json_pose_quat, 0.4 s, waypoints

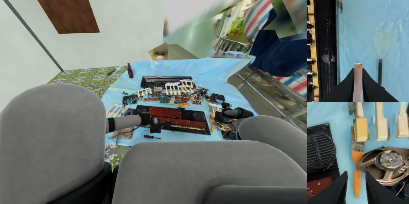R 419 -439 89, 43 -20 -88, -40 -92 1, 27. L 348 13 39, -6 -34 -94, -99 15 1, 12. Base. Camera 62 59 662, 69 -1 -72, -1 -100 0
{"right": {"position": [0.419, -0.439, 0.089], "rotation": [0.055, 0.949, -0.197, 0.238], "gripper": 0.027}, "left": {"position": [0.348, 0.013, 0.039], "rotation": [0.133, 0.644, -0.746, 0.111], "gripper": 0.012}, "base": [0.000, 0.000, 0.000]}

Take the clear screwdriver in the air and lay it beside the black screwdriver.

{"right": {"position": [0.422, -0.441, 0.074]}, "left": {"position": [0.346, 0.012, 0.026], "gripper": 0.000}}
